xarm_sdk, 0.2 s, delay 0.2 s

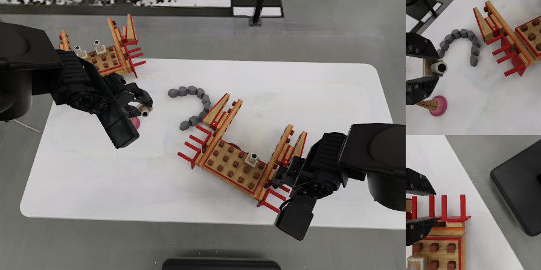R 330 -124 120, 1 -1 -100, 48 88 -1, 37. L 522 253 190, 32 -24 -92, -49 79 -37, 30. Camera 213 86 740, 39 1 -92, 2 -100 0
right.set_servo_cartesian([329.7, -124.4, 120.4, -179.7, 1.1, 151.1])
right.set_gripper_position(306)
left.set_servo_cartesian([522.1, 252.8, 189.8, -158.0, 7.6, -145.2])
left.set_gripper_position(251)

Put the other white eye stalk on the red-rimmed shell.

right.set_servo_cartesian([329.7, -124.4, 120.4, -179.6, 1.1, 151.0])
right.set_gripper_position(304)
left.set_servo_cartesian([509.4, 207.4, 179.0, -159.2, -2.9, -142.3])
left.set_gripper_position(0)
